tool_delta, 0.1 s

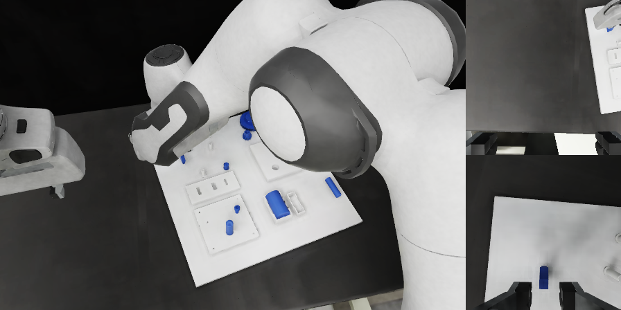R -116 743 547, 0 100 1, 89 -1 46, 23. L -297 498 281, 2 100 -1, 97 -2 23, 78. Camera 796, 0 81 58, 100 0 0

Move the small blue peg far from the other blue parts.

R499498511501499502502
